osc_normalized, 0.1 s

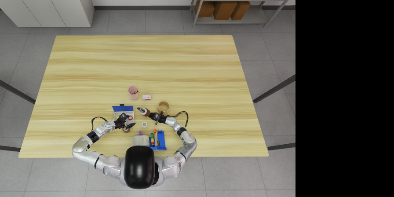R 336 -47 78, 41 83 -39, -91 36 -19, 20. L 284 81 130, 41 -73 -55, 76 60 -24, 67. Camera 14 -26 1101, 40 0 -92, 0 -100 0

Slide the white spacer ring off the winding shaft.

[0.000, 0.000, 0.000, 0.000, 0.000, 0.000, 1.00, 0.039, -0.044, 0.052, -0.076, -0.011, -0.069, -0.61]
